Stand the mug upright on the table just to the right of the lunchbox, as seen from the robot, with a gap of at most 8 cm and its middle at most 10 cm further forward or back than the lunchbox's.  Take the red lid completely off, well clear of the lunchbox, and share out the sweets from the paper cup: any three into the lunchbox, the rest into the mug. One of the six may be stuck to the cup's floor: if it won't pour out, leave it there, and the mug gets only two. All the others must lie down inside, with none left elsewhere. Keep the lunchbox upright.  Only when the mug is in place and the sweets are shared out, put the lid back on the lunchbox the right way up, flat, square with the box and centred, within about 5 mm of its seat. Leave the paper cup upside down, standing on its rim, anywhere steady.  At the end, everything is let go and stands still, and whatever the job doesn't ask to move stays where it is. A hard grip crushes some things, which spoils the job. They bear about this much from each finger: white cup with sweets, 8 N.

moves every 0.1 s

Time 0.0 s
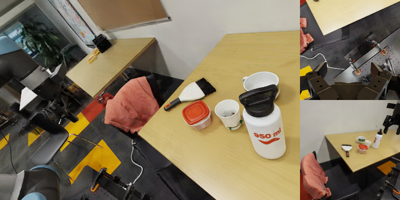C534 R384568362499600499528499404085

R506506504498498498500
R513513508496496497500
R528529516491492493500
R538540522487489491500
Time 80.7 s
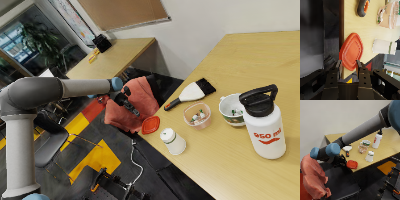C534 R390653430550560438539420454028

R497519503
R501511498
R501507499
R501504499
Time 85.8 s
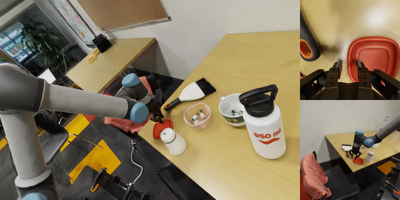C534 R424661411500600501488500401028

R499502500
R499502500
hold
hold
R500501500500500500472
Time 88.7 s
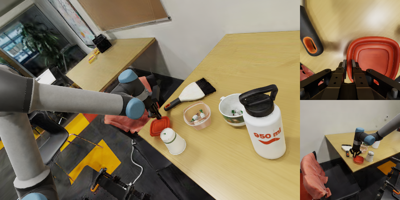C534 R423654410499600500488500401009

R502497501
R501497501
R502497501
R501498500
hold
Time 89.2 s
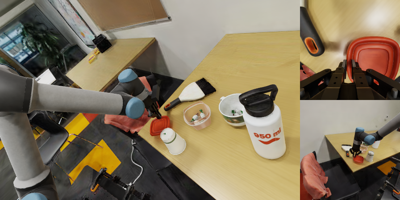C534 R424654410500600500488500401009

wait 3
R504491501
R507482502
R517463504500498500491
R523451504500497500491
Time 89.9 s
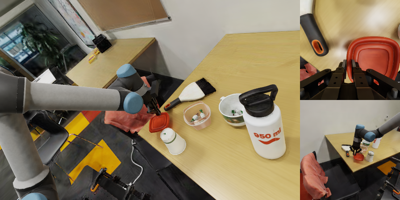C534 R427645411499600500489500401009

R539450496500489499491
R548459488500482499491
R556473476500477499491
R555481471500478499491
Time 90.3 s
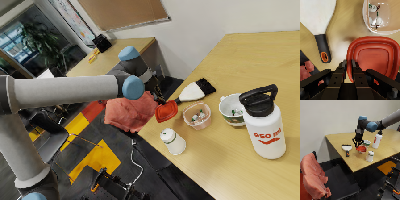C534 R444632407500600500510500401009

R544495469500486500491
R534502471500493500491
R520507479
R513506485
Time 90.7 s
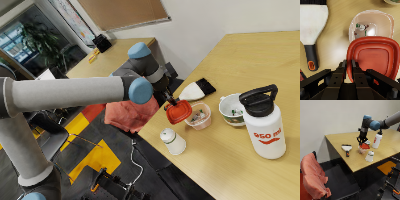C534 R455631398500600501520501402009

R505505493
R502504496
R499504499
R499504499
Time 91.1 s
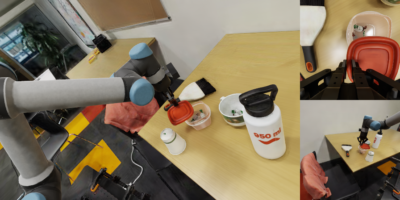C534 R456632397500600501520501402009

R499503499
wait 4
R504501500
R509502501
R519504503
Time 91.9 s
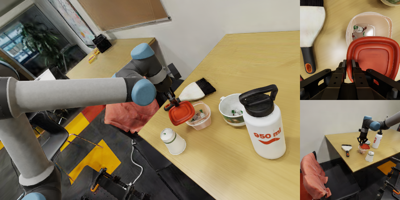C534 R458633397500600501520501402009

R526506505
R531507506
R532507505
R523509503
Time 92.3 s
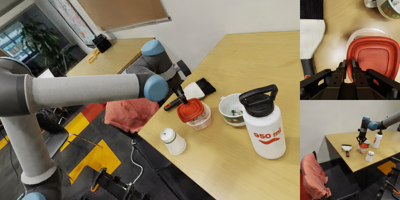C534 R468636399500600501520501402008

R515513502
R505513501500500500493
R504512501
R502508500
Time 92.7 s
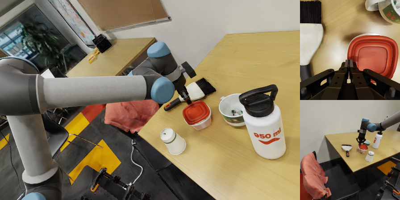C534 R470640399500600501520501402001

R500500500
R500500500
hold
hold
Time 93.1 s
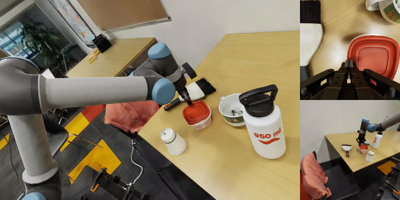C534 R470641399500600501520501402001

R500499500500500500518
R500498500500500500518
R500498500500500500518
R501498500500500500507
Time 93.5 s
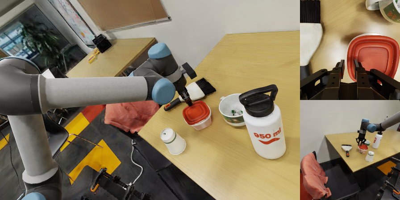C534 R470641399500600500520501402019

R501488501
R501478501
R501465500500500500540
R501459500500500499540
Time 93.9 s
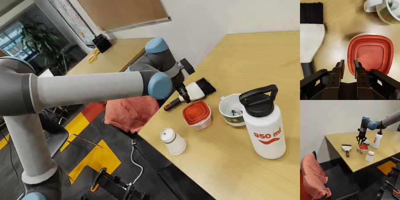C534 R470635399499600500520500402020

R501464500500500499540
R502472500500500499540
R501486501500500500540
R501492501501500500531
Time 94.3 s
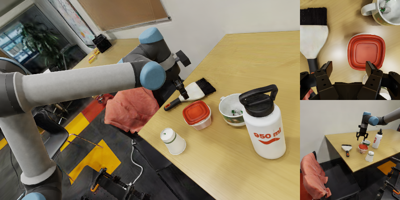C534 R470625399500600500520500402071

R501497501501500500519
R501498501500500500508
R501498501
hold
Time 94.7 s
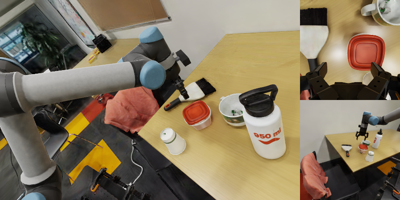C534 R470625399499600500520500402085

hold
hold
hold
hold
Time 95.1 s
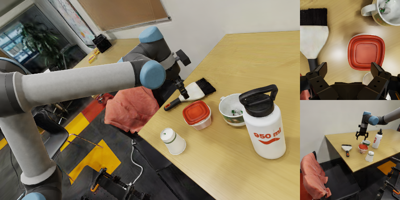C534 R470625399500600500520500402085

hold
hold
hold
hold
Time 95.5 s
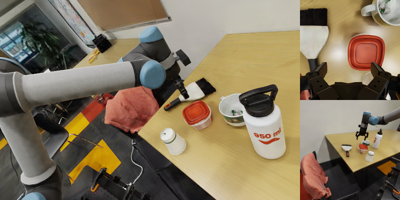C534 R470625399500600500520500402085

hold
hold
hold
hold
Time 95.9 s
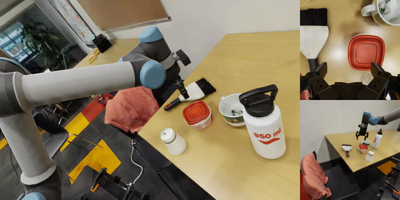C534 R470624399500600500520500402085

done
